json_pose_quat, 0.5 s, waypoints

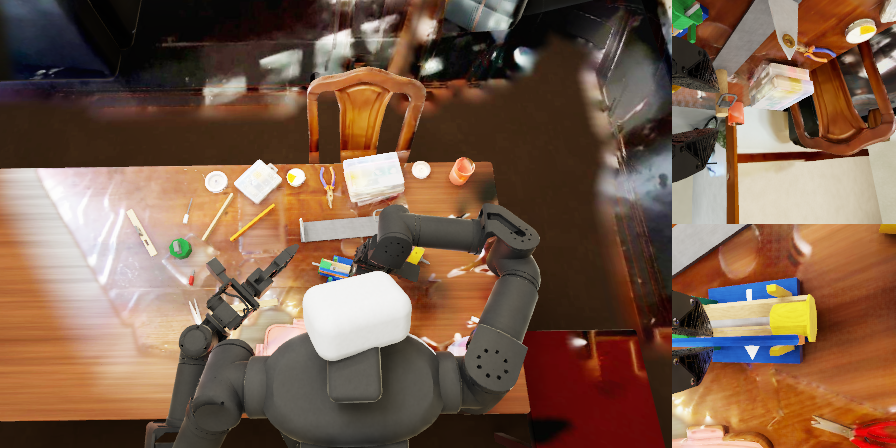R 288 -22 115, 0 25 -97, -96 28 7, 9. L 341 138 224, 72 -65 -25, 9 -28 96, 33. Camera 28 25 1325, 33 0 -94, -2 -100 0
{"right": {"position": [0.288, -0.022, 0.115], "rotation": [0.075, -0.592, 0.796, 0.102], "gripper": 0.009}, "left": {"position": [0.341, 0.138, 0.224], "rotation": [0.539, 0.744, 0.268, 0.291], "gripper": 0.033}}

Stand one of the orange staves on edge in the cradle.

{"right": {"position": [0.286, -0.019, 0.101], "rotation": [0.068, -0.593, 0.797, 0.089], "gripper": 0.000}, "left": {"rotation": [0.538, 0.744, 0.269, 0.291], "gripper": 0.035}}
